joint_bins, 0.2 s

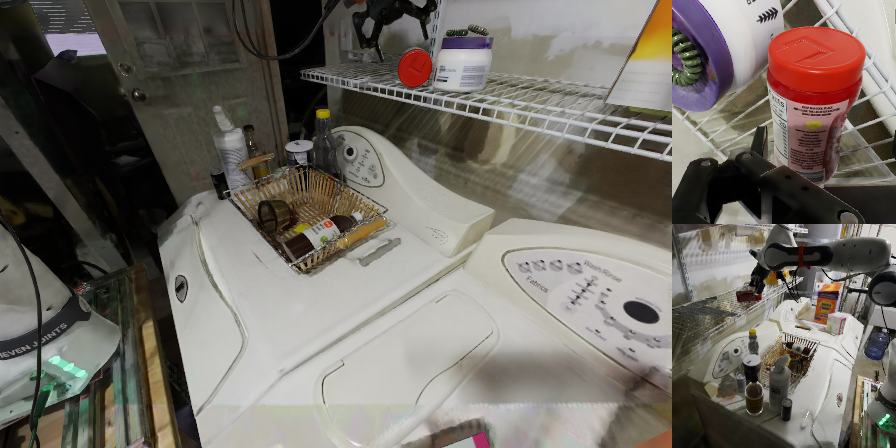R joints 17 19 -27 -80 13 129 -60, 779 -73 373, 53 -1 -85, -64 66 -40, 88. Camera 274 -544 437, 44 66 -60, 81 -58 -4

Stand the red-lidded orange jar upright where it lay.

127 132 129 129 130 132 128 255
